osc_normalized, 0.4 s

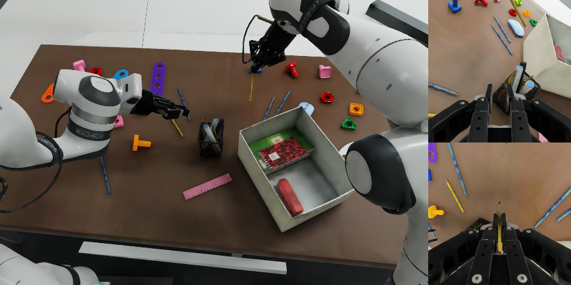R 658 -95 194, -9 43 -90, 12 -89 -44, 6. L 503 116 156, 28 -75 -59, -74 -56 36, 23. Camera -8 -38 847, 51 6 -86, 9 -100 -2

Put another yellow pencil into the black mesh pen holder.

[-0.021, 0.245, 0.150, 0.181, -0.246, 0.315, 1.00, 0.103, 0.126, -0.084, 0.142, 0.344, 0.278, 0.46]
